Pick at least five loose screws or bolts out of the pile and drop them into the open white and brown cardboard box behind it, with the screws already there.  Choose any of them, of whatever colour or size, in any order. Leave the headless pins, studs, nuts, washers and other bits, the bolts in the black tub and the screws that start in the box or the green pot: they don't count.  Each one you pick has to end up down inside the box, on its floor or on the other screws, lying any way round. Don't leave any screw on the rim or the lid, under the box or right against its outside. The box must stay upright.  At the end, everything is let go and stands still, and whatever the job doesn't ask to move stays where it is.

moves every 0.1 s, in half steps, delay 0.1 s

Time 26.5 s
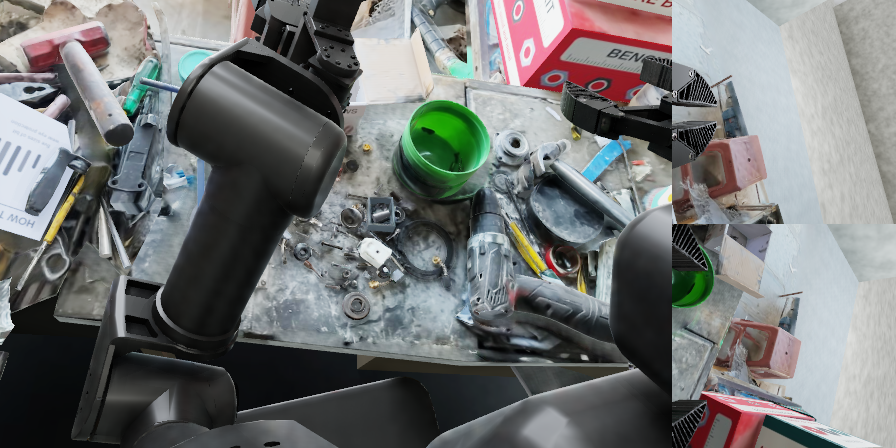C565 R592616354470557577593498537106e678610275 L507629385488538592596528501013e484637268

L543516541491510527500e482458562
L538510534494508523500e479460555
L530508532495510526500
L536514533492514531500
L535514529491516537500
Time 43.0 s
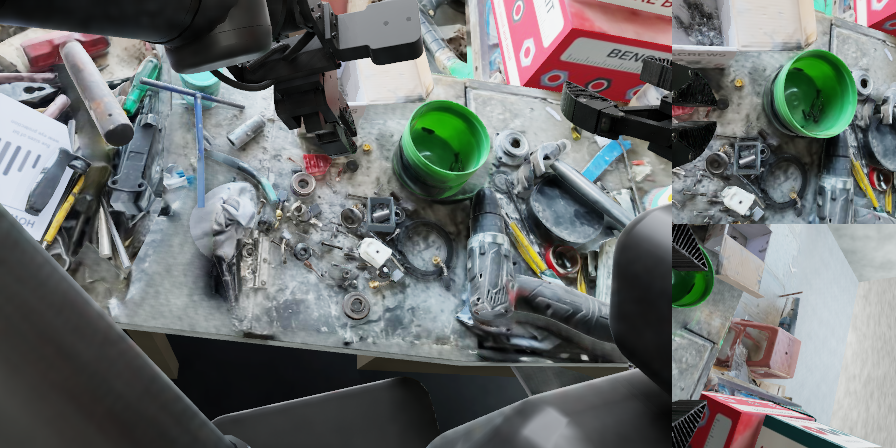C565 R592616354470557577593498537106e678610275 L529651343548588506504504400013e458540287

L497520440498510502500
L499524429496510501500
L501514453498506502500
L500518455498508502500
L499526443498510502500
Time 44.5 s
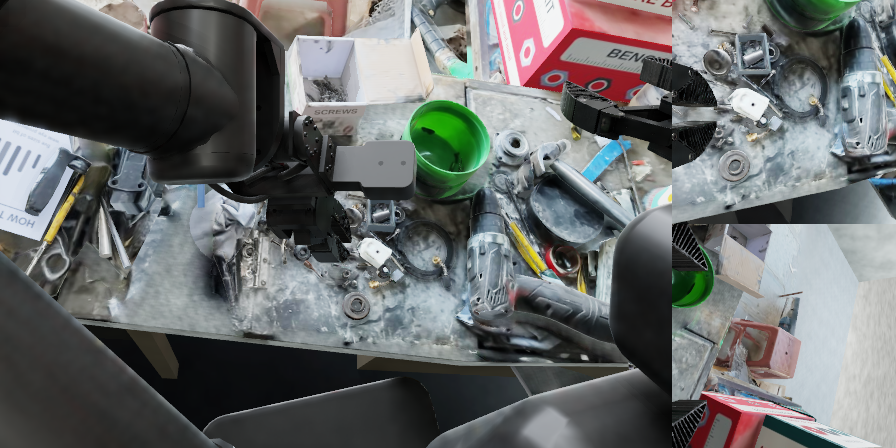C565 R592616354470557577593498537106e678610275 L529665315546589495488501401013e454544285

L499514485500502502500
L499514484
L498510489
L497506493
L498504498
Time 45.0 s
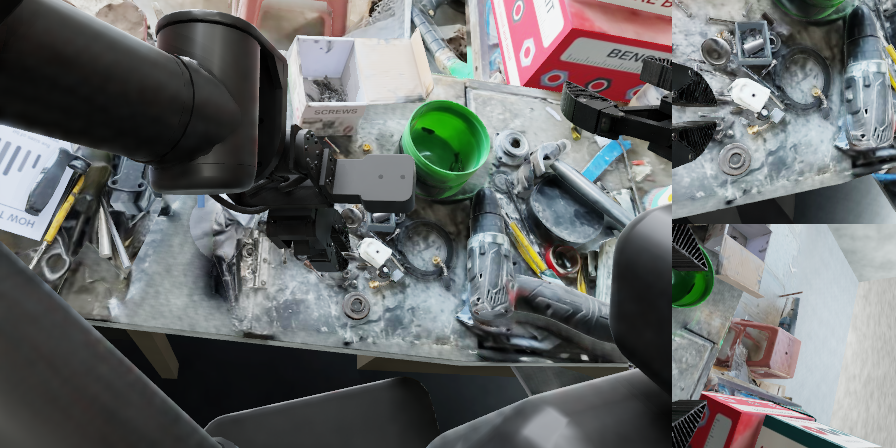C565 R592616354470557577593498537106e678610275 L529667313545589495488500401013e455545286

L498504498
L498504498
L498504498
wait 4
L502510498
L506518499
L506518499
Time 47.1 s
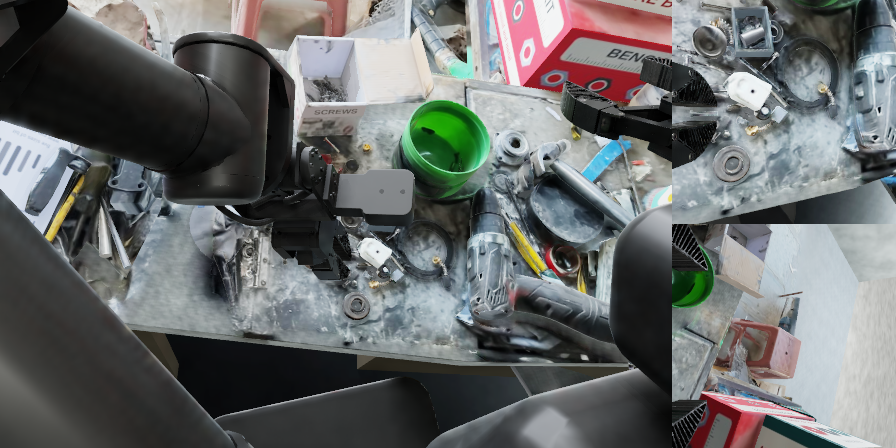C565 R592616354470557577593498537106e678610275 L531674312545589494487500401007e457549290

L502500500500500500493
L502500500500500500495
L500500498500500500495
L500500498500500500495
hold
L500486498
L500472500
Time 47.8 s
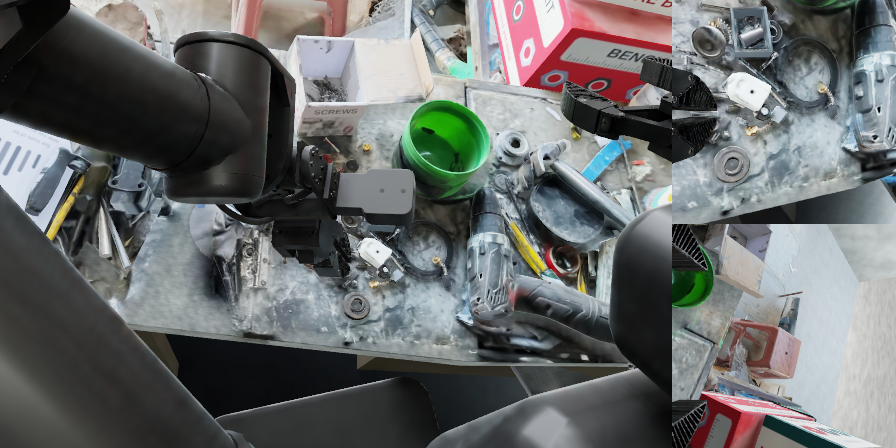C565 R592616354470557577593498537106e678610275 L531672312544589493487499401006e456547289

L498442532502494498495
L499422561505486497495
L498434577507486495495
L498454577507488497495
L498462573505488497495
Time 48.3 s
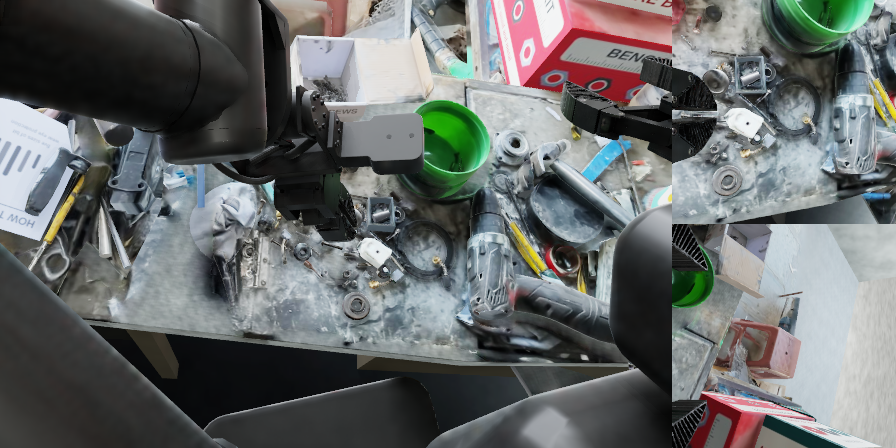C565 R592616354470557577593498537106e678610275 L530660324547588499496501400006e456542286

L498472551504494499495
L498476553504494499495
L500474565504492499495
L498472575505490497495
L499482549502492498495
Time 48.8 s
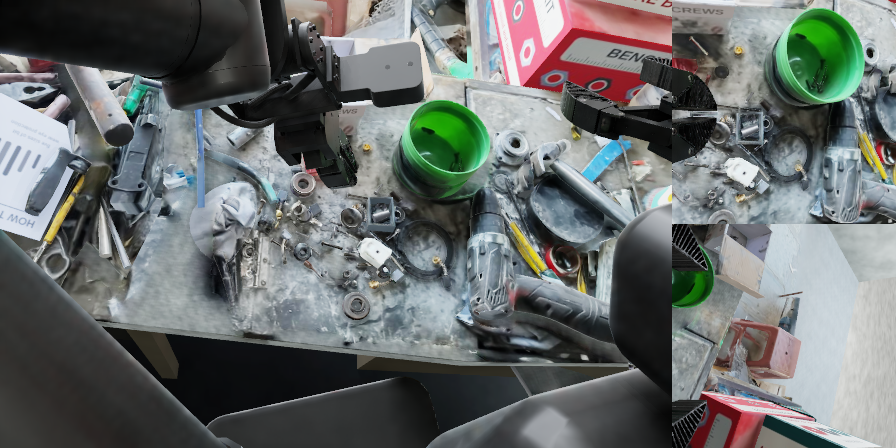C565 R592616354470557577593498537106e678610275 L530654339548588504503503400006e458541287

L500484551504492499495
L500480563504492499495
L498478575505490497495
L498484553502492498495
L498490551502492498495
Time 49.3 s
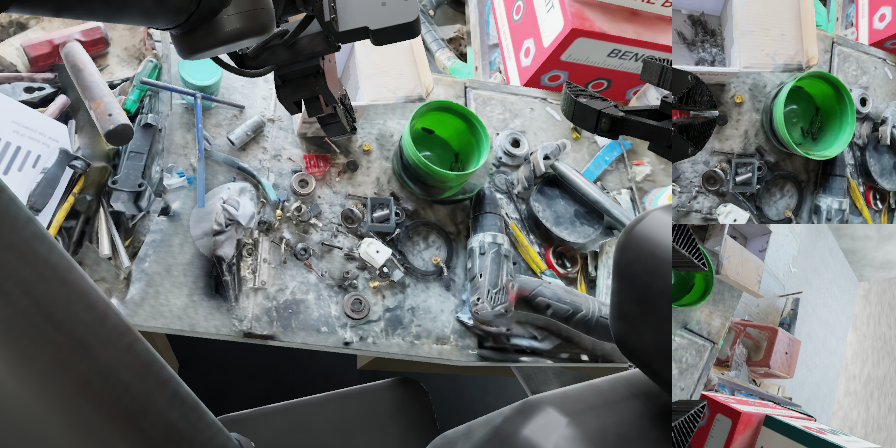C565 R592616354470557577593498537106e678610275 L529650352548587510511505401006e461542290

L500490565502492498495
L498488577504490499495
L500490553504492499495
L501506549503492496495
L501520561503490496495
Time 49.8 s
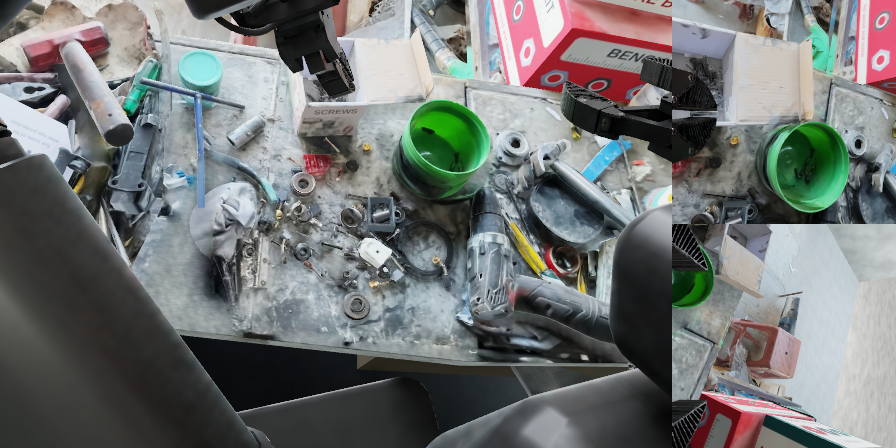C565 R592616354470557577593498537106e678610275 L528649367548586515519507402006e465545294

L500522565502490498495
L503510539502494498495
L505520517
L504530509
L505534505
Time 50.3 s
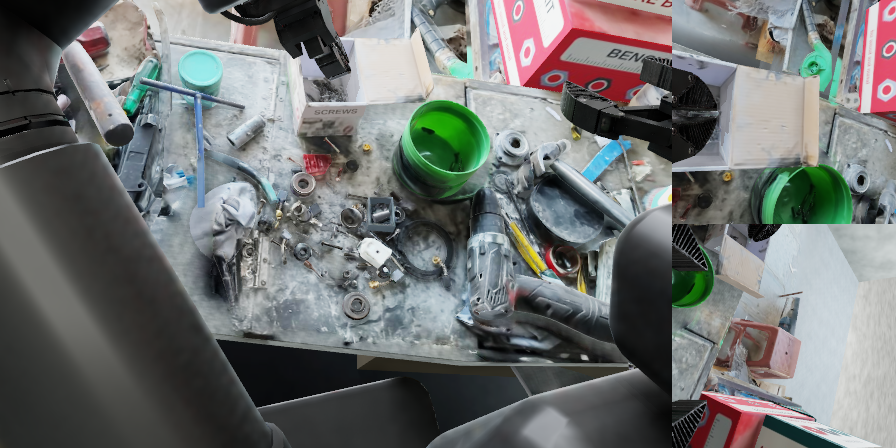C565 R592616354470557577593498537106e678610275 L529656375548586518523507403006e468552299

L501528506
L501522504502498500495
L501516504
L502514502
L501514504e494520501
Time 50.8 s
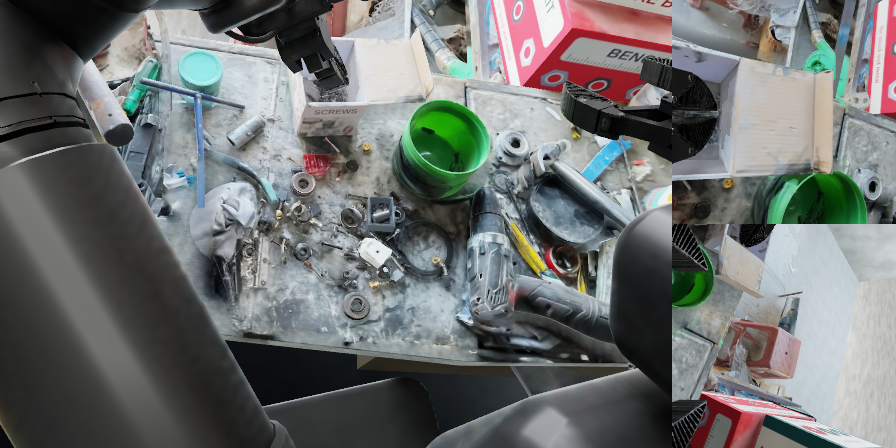C565 R592616354470557577593498537106e678610275 L529661376548586519524508403006e469556301

L499512506e492520500
L501510504
L499506504
L499500506
L501496506
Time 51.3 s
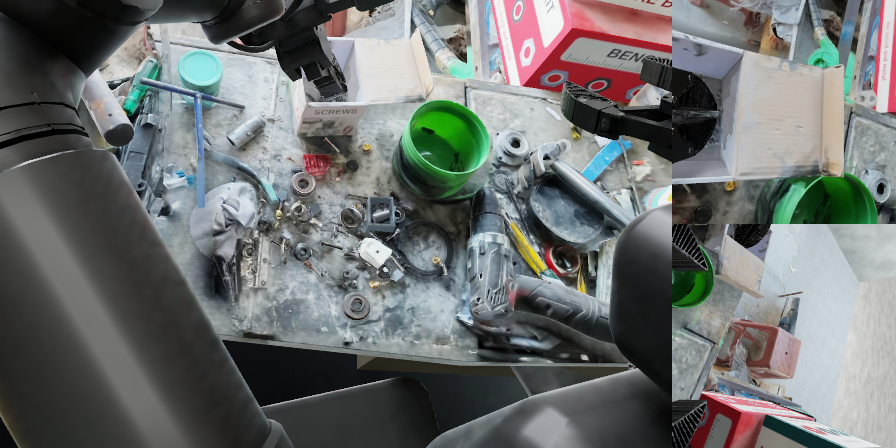C565 R592616354470557577593498537106e678610275 L529664376548586519524508403006e469559301

L501494504
L501494504
L501496504
L501496504
L499496504
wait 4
L500498500500500500514
L500496500500500500507
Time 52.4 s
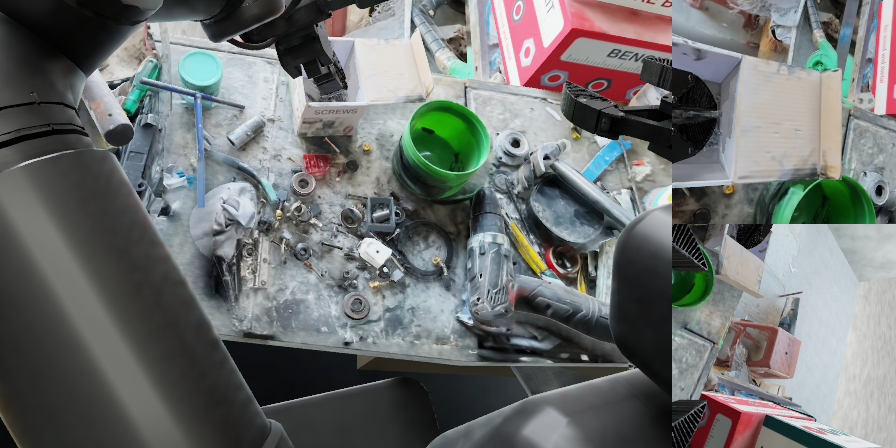C565 R592616354470557577593498537106e678610275 L529664377548586519524508403007e469559301

hold
hold
hold
hold
hold
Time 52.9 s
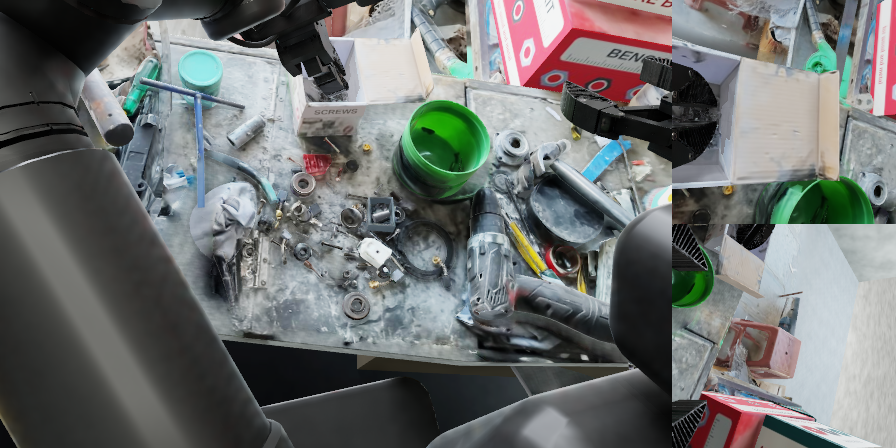C565 R592616354470557577593498537106e678610275 L529663377548586519524508403012e468557300

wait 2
L496462497
L495422495500502500500
L498416469500514502500
L500436437499524506500
L500472427499522506500
L501494429499520504500
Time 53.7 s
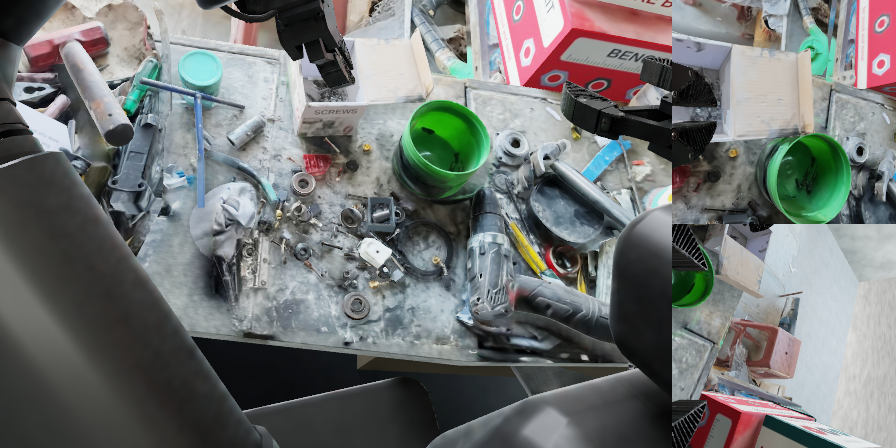C565 R592616354470557577593498537106e678610275 L529648364548587511510507401012e464547294

L502506427497518506500
L501510429497518506500
L501514431497518506500
L501518431497518504500
L503520431497518504500
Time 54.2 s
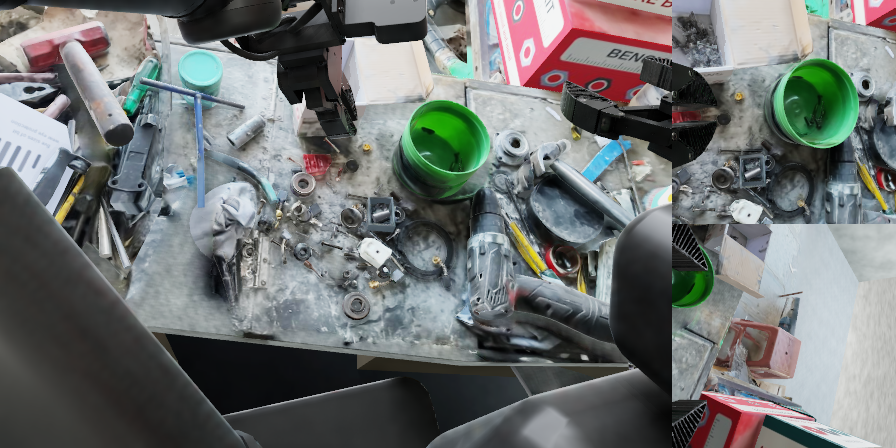C565 R592616354470557577593498537106e678610275 L529651345545589501493505400012e461543290

L503524431497518506500
L503524433497518504500
L503528433497518504500
L502532435497516506500
L503528442497516504500
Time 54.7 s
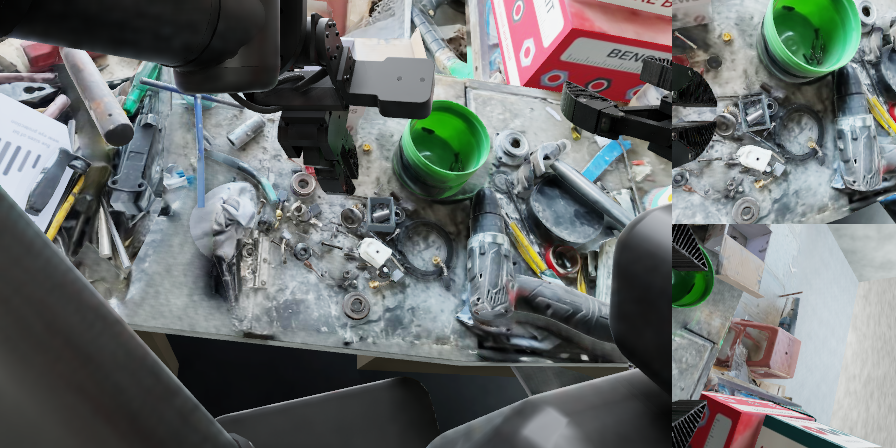C565 R592616354470557577593498537106e678610275 L530657330541591493479502402012e460542289

L501520462500510502500
L501522474500506502500
L499528475498508502500
L499528475497508504500
L500524480
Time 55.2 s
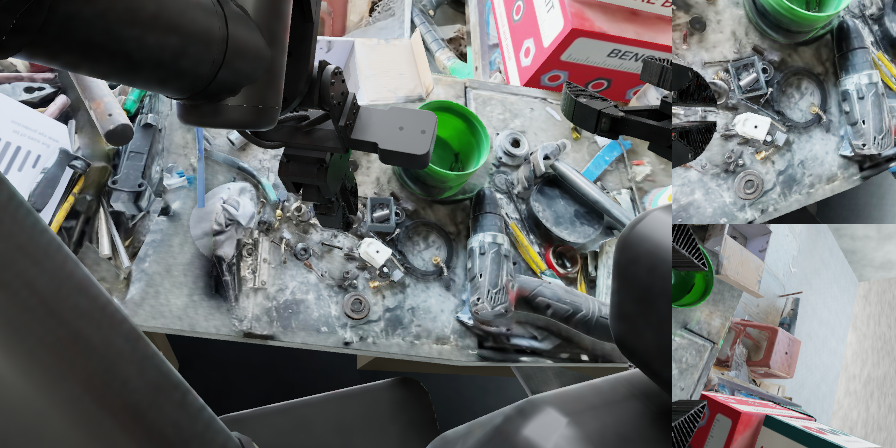C565 R592616354470557577593498537106e678610275 L530663322539592489471501404012e460543290

L501520484500504502500
L499518485
L500516488498504500500
L500516488
L500514488500504502500
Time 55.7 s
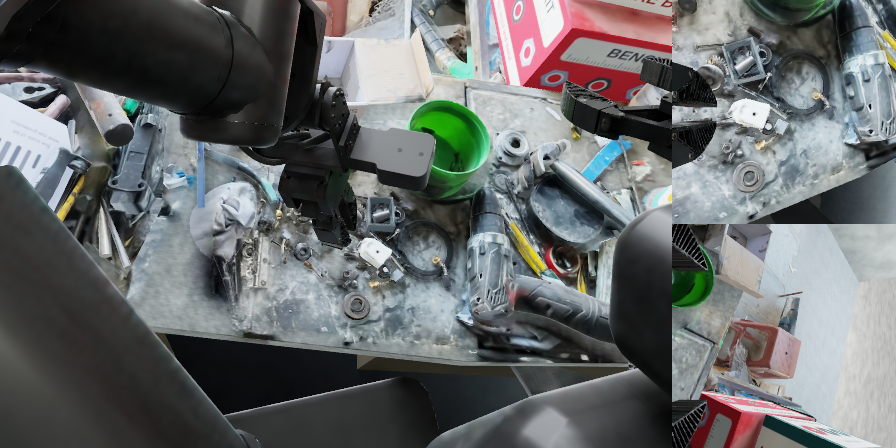C565 R592616354470557577593498537106e678610275 L531667320538592488468500405012e461545291

L500512490
L500508492
L499506496
L498504498
L498504498
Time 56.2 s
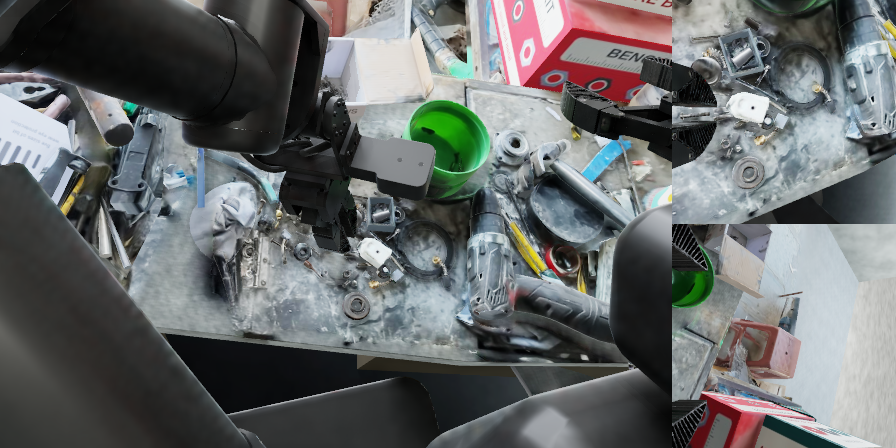C565 R592616354470557577593498537106e678610275 L531668319537592487467500405012e461545292

L498504498
L498504498
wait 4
L502510498
L504518499
L504518499
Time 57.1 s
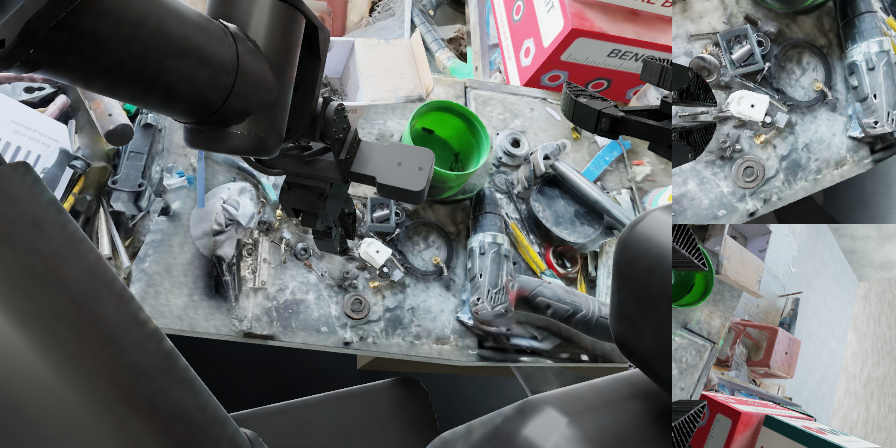C565 R592616354470557577593498537106e678610275 L531670318537592487467500406012e462546293

L504516501
L504514501
L504514501
L504512503
L502508502
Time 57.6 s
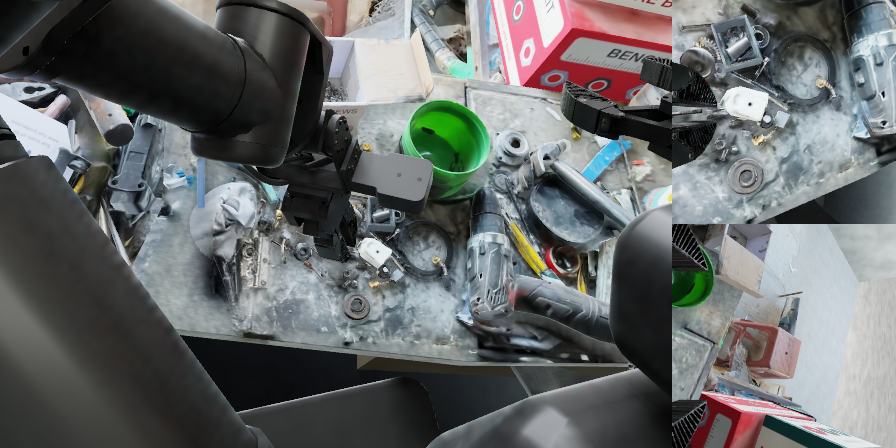C565 R592616354470557577593498537106e678610275 L532674318537592487467500406012e463549294

L502504502
hold
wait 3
L500502502500500500488
L500502502500500500488
L498500500500500500494
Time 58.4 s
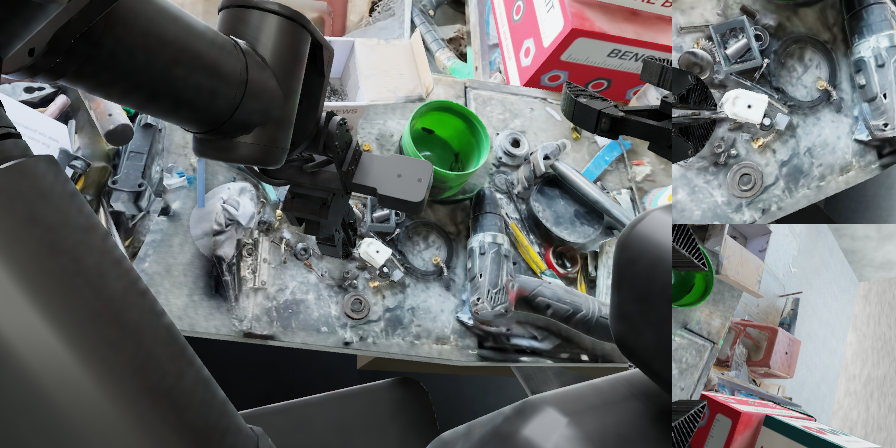C565 R592616354470557577593498537106e678610275 L532674318537592487467501406004e463549295

hold
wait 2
L498486500
L498472500
L499444528500488498497
L498422553503480494497
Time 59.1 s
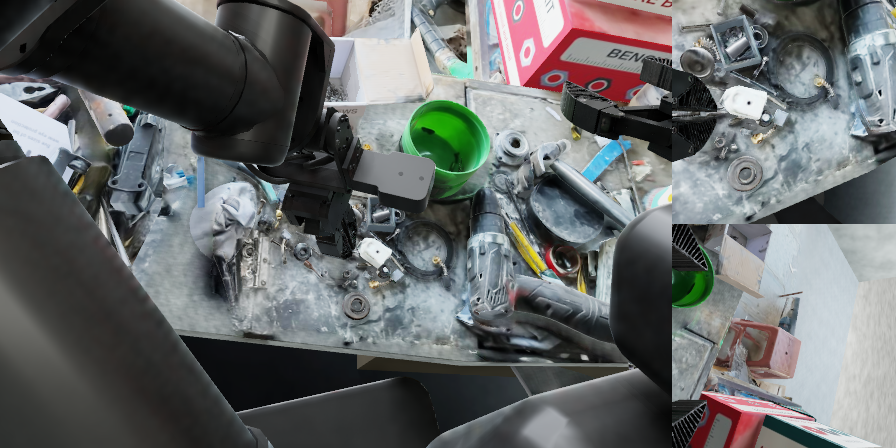C565 R592616354470557577593498537106e678610275 L532667320538592488472499404004e462546293

L497430569507480493497
L497450571505480495497
L497458569503482494497
L496460573505482495497
L496464575505482495497
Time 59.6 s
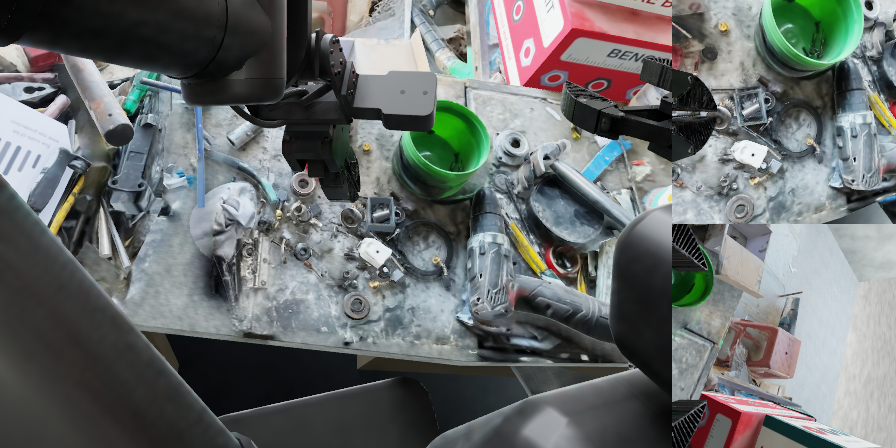C565 R592616354470557577593498537106e678610275 L531657335543590497487503401004e460543290

L496466575505482495497
L497478546503490496497
L500482545501490496497
L499480561503486496497
L498476575505484495497
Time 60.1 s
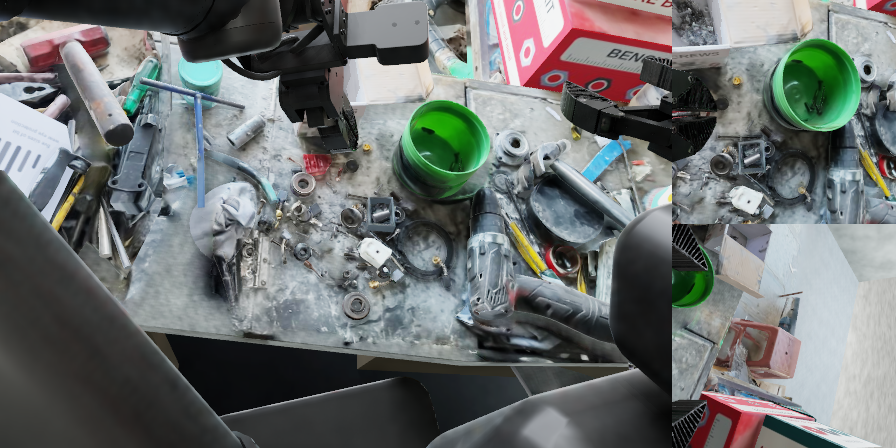C565 R592616354470557577593498537106e678610275 L529651352546589505501506400004e461544291

L500484543503490496497
L500490545501490496497
L498490563501484494497
L496488577503482494497
L498504573503482494497
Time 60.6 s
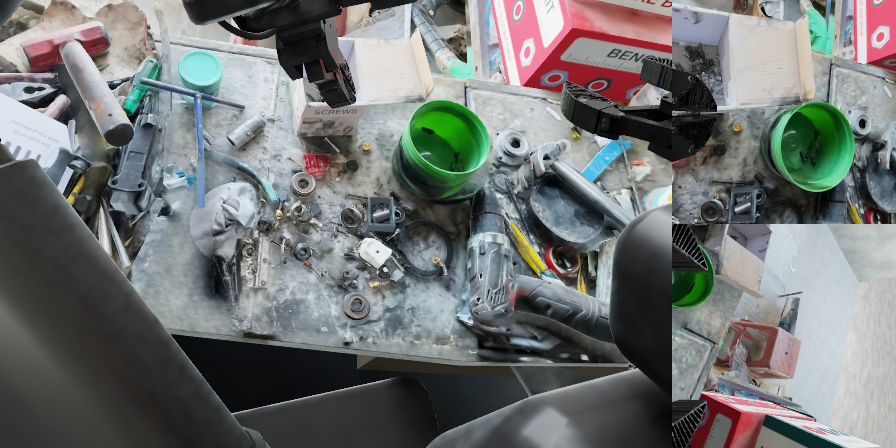C565 R592616354470557577593498537106e678610275 L528649366548587513514507401004e464547295

L501520567503482494497
L499526557503484496497
L502512533502490498497
L504518513
L505526507
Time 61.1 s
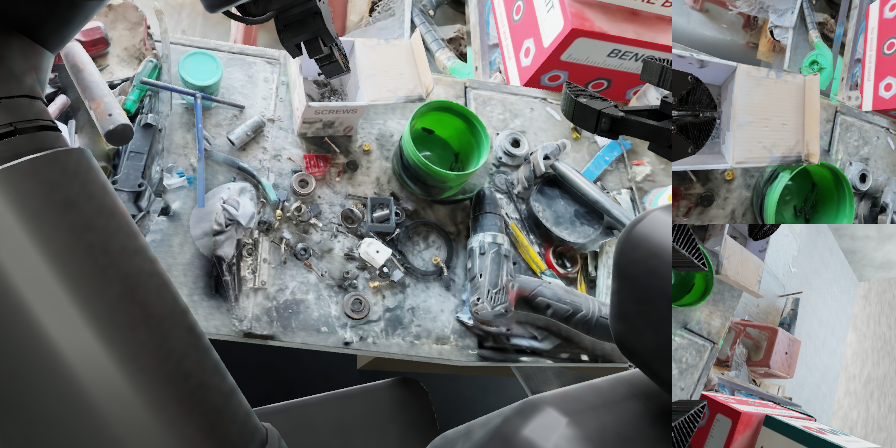C565 R592616354470557577593498537106e678610275 L528655375548586518523508403004e467553299

L505530505500498498497
L503524505
L501518504
L501514504
L501512504
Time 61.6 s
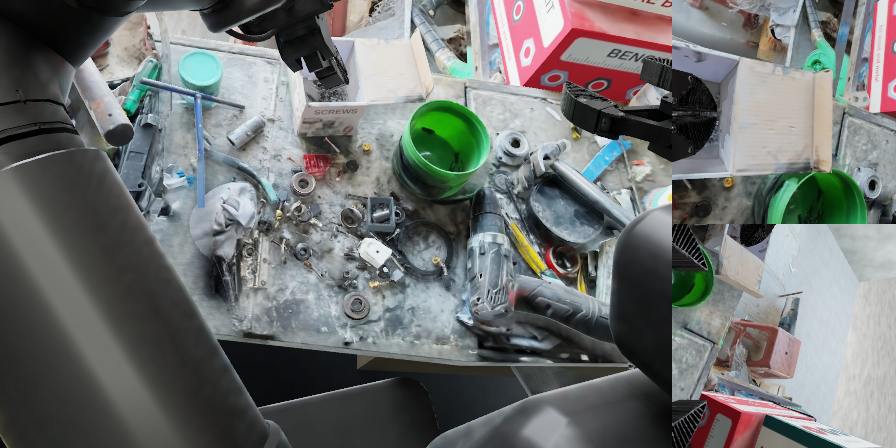C565 R592616354470557577593498537106e678610275 L529661376548586519524508403004e468557300

L501512504
L501510504502498498497
L501510504
L500504502
hold
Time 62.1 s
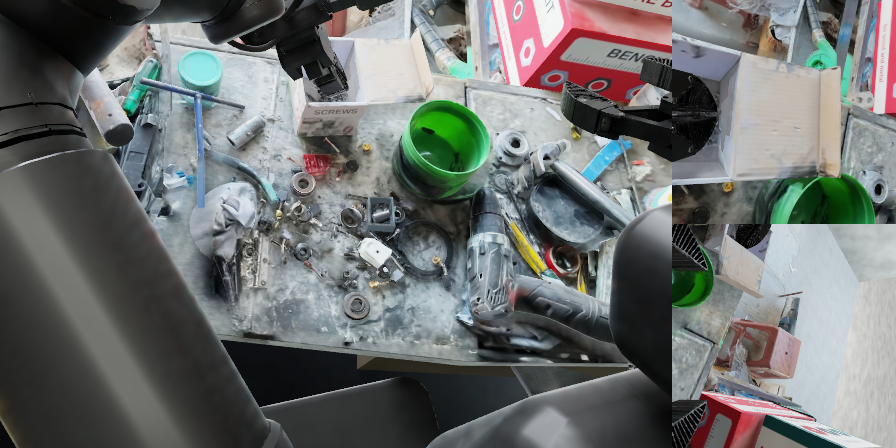C565 R592616354470557577593498537106e678610275 L529664376548585519524508403004e468559301

L499496504
L499496504
L499496504
L499496504
L500498502
L500498502
hold
L500496502500500500514
L500494502500500500510
L500496500500500500507
hold
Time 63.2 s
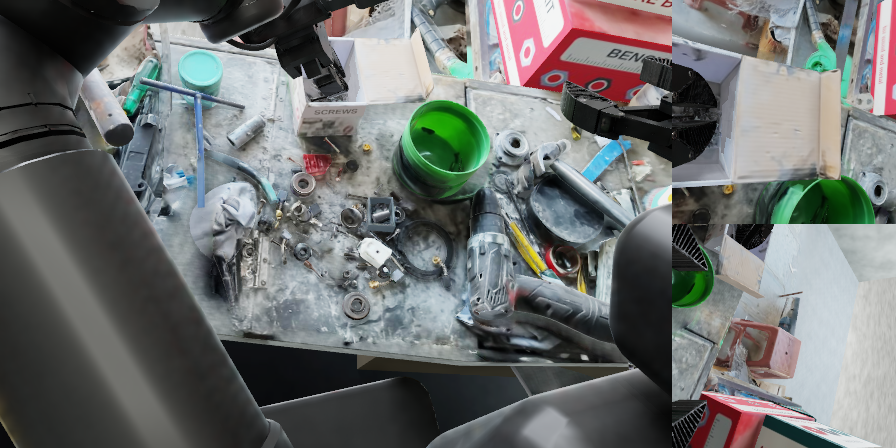C565 R592616354470557577593498537106e678610275 L529664377548585520525509403012e468559301

hold
hold
L498460498498502500500
L495422495498504500500
L494416477502518502500
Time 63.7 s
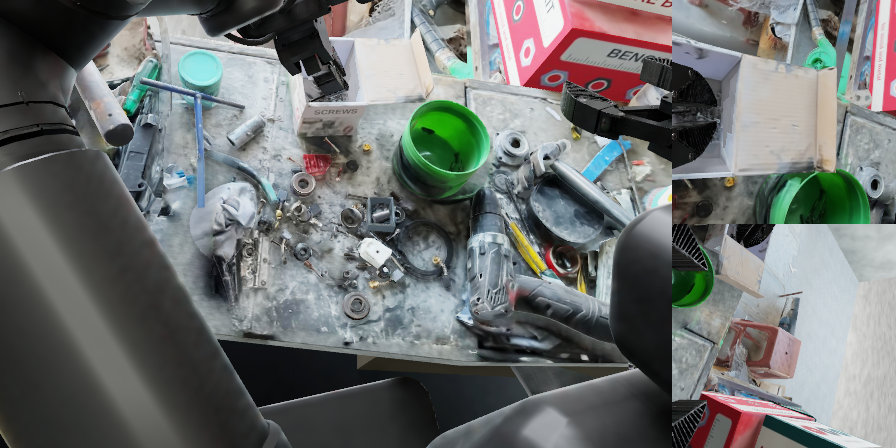C565 R592616354470557577593498537106e678610275 L528654375549586517521508402013e466554298

L496436448499532504500
L495470432497532504500
L493492431499526504500
L496504438497522504500
L498506438498522502500
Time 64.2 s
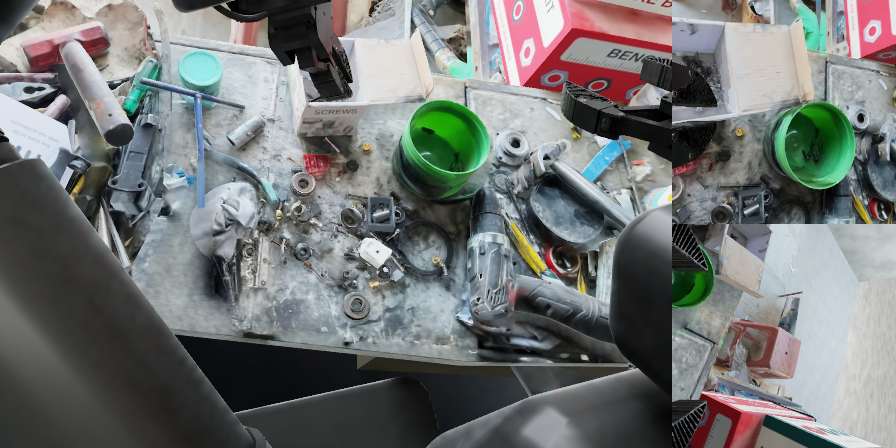C565 R592616354470557577593498537106e678610275 L528648359549587503495507400013e462547293

L497512432497526504500
L494514438497522504500
L498514438498522502500
L495518432497526504500
L495518440497522504500
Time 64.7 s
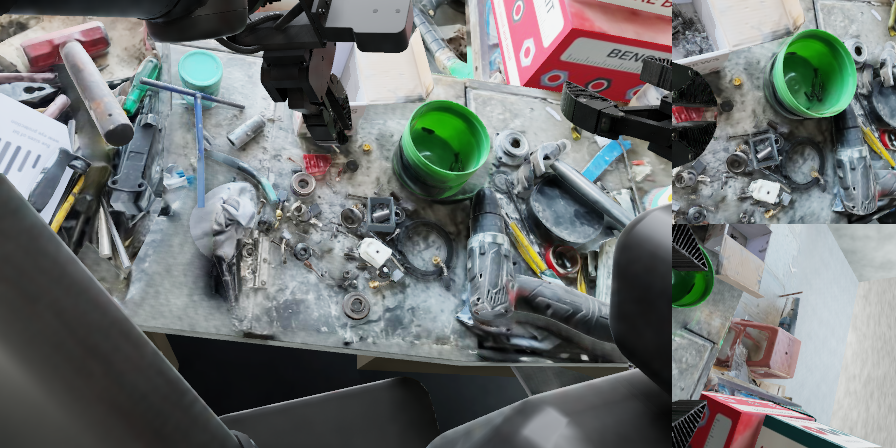C565 R592616354470557577593498537106e678610275 L527652344546588492475505403013e459545290

L497518440498522502500
L496522434498526502500
L497522440497522504500
L497526442497522504500
L497528440497524504500
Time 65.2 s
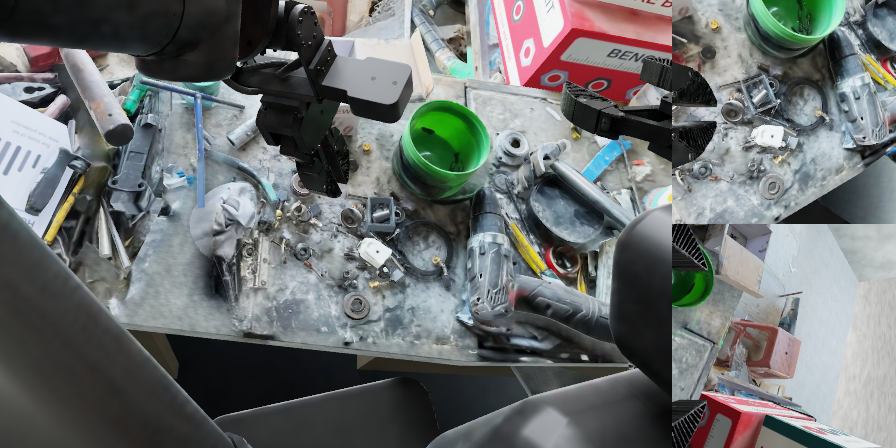C565 R592616354470557577593498537106e678610275 L526657328540590481453503412013e458546289

L497528442495522503500
L499518465498514502500
L499520475498508500500
L500524478498508500500
L501526476498508502500
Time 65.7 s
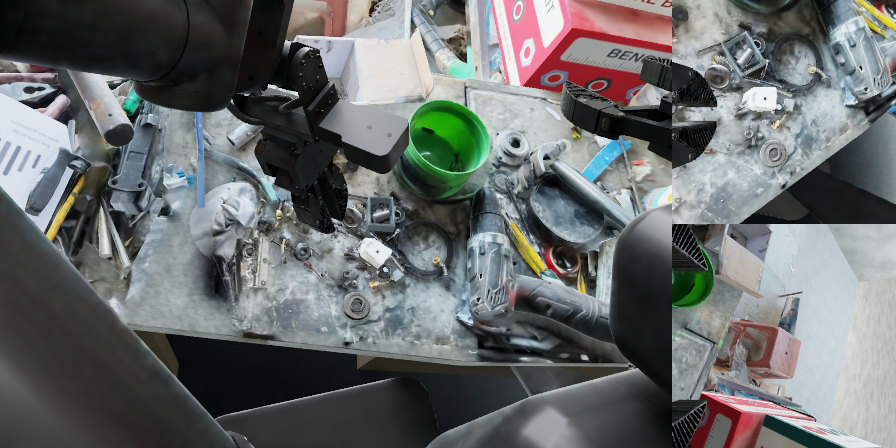C565 R592616354470557577593498537106e678610275 L525663320537590476444501417013e458547290

L502522480498508502500
L499518482498506502500
L499516485500504502500
L498514487500504500500
L499514485498506500500
